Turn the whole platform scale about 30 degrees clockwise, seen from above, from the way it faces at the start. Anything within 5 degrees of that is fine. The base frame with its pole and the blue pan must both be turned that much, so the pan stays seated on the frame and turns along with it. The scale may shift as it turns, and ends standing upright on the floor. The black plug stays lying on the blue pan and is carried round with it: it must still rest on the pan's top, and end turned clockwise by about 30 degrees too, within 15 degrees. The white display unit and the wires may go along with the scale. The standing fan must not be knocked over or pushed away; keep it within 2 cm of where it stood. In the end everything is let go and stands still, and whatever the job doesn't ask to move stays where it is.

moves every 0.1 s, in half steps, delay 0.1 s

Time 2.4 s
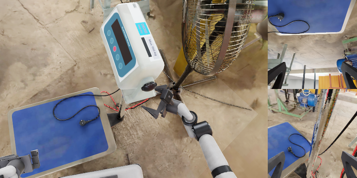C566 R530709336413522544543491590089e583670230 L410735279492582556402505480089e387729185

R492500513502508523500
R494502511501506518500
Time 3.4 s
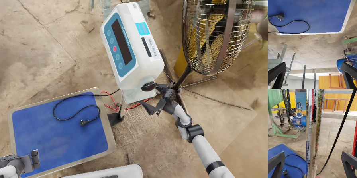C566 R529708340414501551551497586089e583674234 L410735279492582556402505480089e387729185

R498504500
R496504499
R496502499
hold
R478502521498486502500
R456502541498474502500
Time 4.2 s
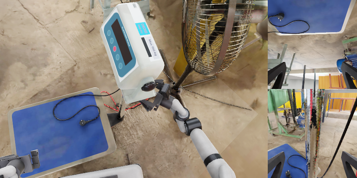C566 R522708345409499541541498591089e583678242 L410735279492582556402505480089e387729185

R452506528498474500500
R459504527500478500500
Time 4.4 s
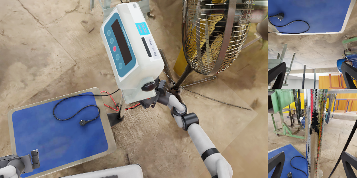C566 R519709348406500535535500594089e583681247 L410735279492582556402505480089e387729185

R455500513500480500500
R464506510498482498500
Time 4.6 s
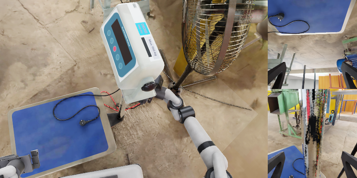C566 R514709349404499528528500596089e582683252 L410735279492582556402505480089e387729185

R468502511500482498500
R470500507500484498500
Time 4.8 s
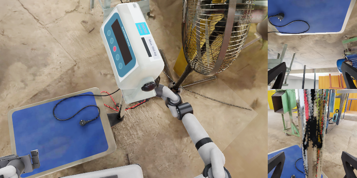C566 R511708351403499522522500597089e581685255 L410735279492582556402505480089e387729185

R479504504500490498500
R485504504500492498478
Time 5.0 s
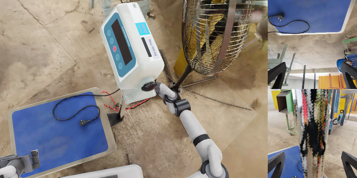C566 R508709351402500519519500598089e580686257 L410735279492582556402505480089e387729185

R487502502500492498478
R489502502500492498488
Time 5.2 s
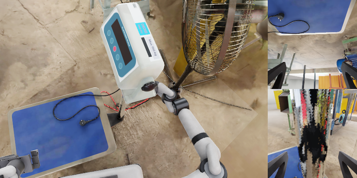C566 R507709351401500517517500599065e579687259 L410735279492582556402505480089e387729185

R490502500500494500500
R492502501500494500500
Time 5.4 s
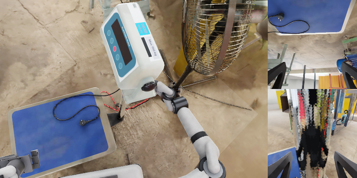C566 R505709352401499515515500599066e579688260 L410735279492582556402505480089e387729185

R492502501
R491502503500494498500
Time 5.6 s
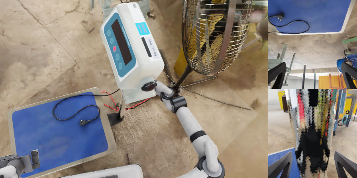C566 R504709352401499513513500599066e578689261 L410735279492582556402505480089e387729185

R496502501
R500500500500498498460
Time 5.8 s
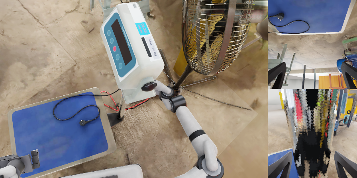C566 R503709352401499512512500599066e578689261 L410735279492582556402505480089e387729185

R502502500500500498460
R502502500500500498460
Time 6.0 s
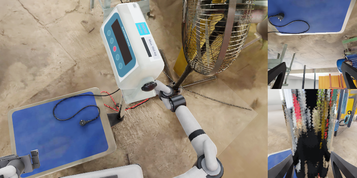C566 R503709351401499511511500599034e578689261 L410735279492582556402505480089e387729185

R504502503500500498466
R503502505500502498467
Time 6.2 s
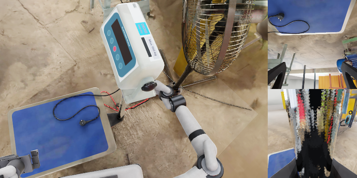C566 R503709351401499510510500599034e578689261 L410735279492582556402505480089e387729185

R503502505500502498467
R504502503
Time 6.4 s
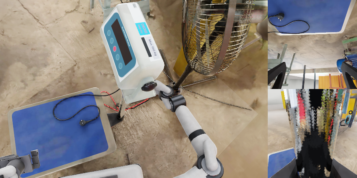C566 R503709351401499510510500599034e578689261 L410735279492582556402505480089e387729185

R504502503
R504502503
R501502504
R502502502
R504502503
R503500505
R502500502
R511504506
R519508507
R527510509
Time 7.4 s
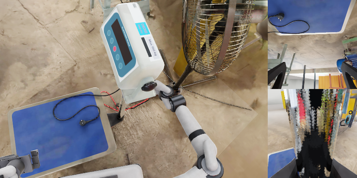C566 R503709351401499510510499599034e578689262 L410735279492582556402505480089e387729185

R534514512
R540516513
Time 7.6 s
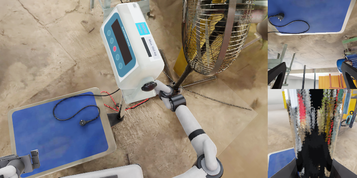C566 R503709351400499508508499600034e578690262 L410735279492582556402505480089e387729185

R548518514498508498490
R553518513498512498490
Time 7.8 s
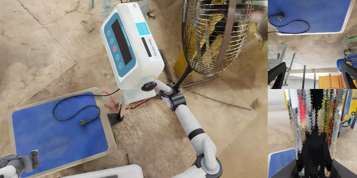C566 R503709351400498507507499600034e578690262 L410735279492582556402505480089e387729185

R558518514499514496490
R561516511499516496490
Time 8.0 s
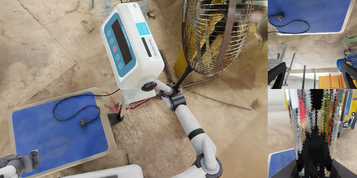C566 R504709351400498507507499600034e578690262 L410735279492582556402505480089e387729185

R562516507499518494490
R564516505499520494490
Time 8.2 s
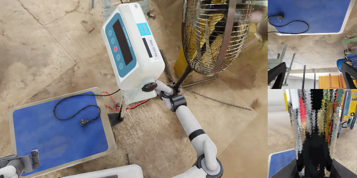C566 R505709350400497510510499600034e579689261 L410735279492582556402505480089e387729185

R562516505499518494490
R560516502499518496490
